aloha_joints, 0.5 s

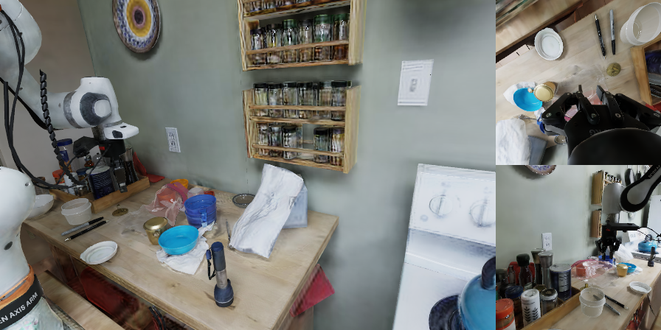R joints 25 -8 2 -147 0 141 53, 392 200 148, 0 1 -100, 46 89 1, 40. Camera -68 -632 508, 77 54 -35, 55 -83 -8
[0.438, -0.131, 0.033, -2.571, 0.000, 2.453, 0.933, 0.46]

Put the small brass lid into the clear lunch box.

[0.505, 0.119, 0.097, -2.357, -0.029, 2.481, 1.064, 0.45]
